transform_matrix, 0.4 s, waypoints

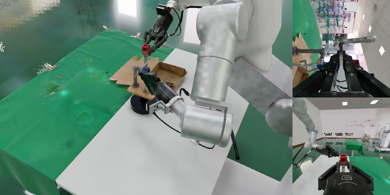R 365 -8 348, -6 94 -34, 100 6 0, 30. L 322 111 318, 90 -43 0, 0 1 100, 7. Camera -159 901 1033, 37 -63 -68, -86 -50 0
right matrix: -0.017 0.998 -0.057 0.365 0.340 0.060 0.939 -0.008 0.940 -0.004 -0.340 0.348; gripper: 0.030
left matrix: 0.434 0.000 0.901 0.322 0.901 0.006 -0.434 0.111 -0.005 1.000 0.003 0.318; gripper: 0.007

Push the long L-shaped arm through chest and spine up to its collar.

right matrix: -0.019 0.998 -0.061 0.365 0.349 0.064 0.935 -0.008 0.937 -0.003 -0.349 0.340; gripper: 0.016
left matrix: 0.433 -0.001 0.902 0.322 0.902 0.006 -0.433 0.111 -0.005 1.000 0.004 0.318; gripper: 0.000
